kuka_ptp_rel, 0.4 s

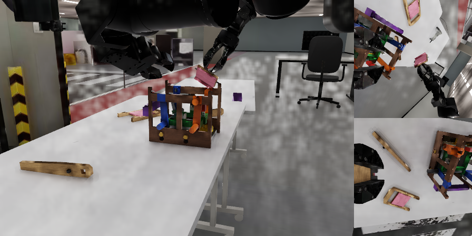R joints -9 -101 44 -125 -17 9 14, 383 -335 197, 47 33 -82, 87 -4 49, 22. L joints -40 39 -44 -80 42 34 -72, 440 68 231, -16 -93 -32, -85 -4 52, 30. Camera 174 842 318, 27 -92 -27, -96 -28 0

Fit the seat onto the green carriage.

R: PTP_REL {A1 3.34, A2 -4.33, A3 3.16, A4 -2.36, A5 -1.86, A6 -14.76, A7 -16.49}
R: GRIP(0.0)
L: PTP_REL {A1 2.47, A2 -5.42, A3 5.62, A4 -1.30, A5 11.93, A6 6.34, A7 3.27}
L: GRIP(28.5)
